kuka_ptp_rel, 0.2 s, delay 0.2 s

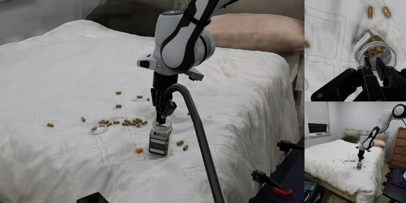R joints -1 29 -2 -126 -1 162 -63, 583 -28 121, 12 -2 -99, -86 50 -12, 16. Camera -73 971 687, 52 -76 -39, -82 -57 0

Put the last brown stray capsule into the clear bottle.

PTP_REL {A1 -3.27, A2 0.72, A3 0.72, A4 2.03, A5 0.46, A6 -1.89, A7 -5.80}
GRIP(23.8)
